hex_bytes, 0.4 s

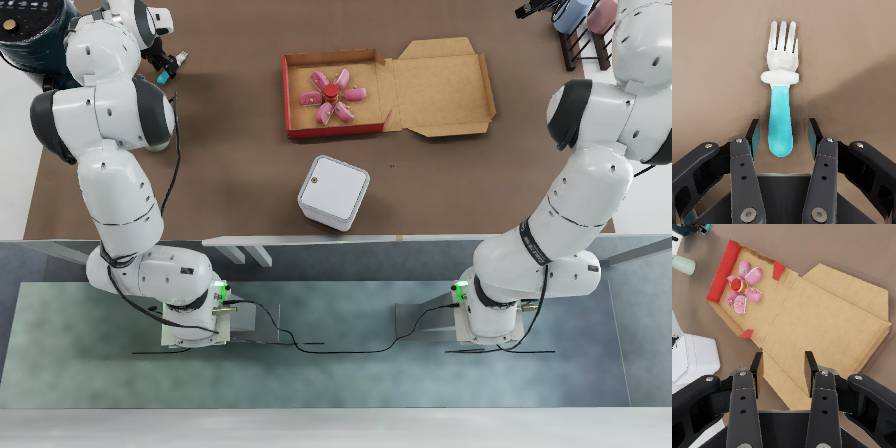R 458 864 785, -71 70 -7, 57 63 52, 39. L -515 1107 795, 0 100 -1, 86 0 -50, 50. Camera 1131, 0 96 27, 100 0 0

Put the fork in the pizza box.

8008008008008008008E17F77FC8698008008006E4
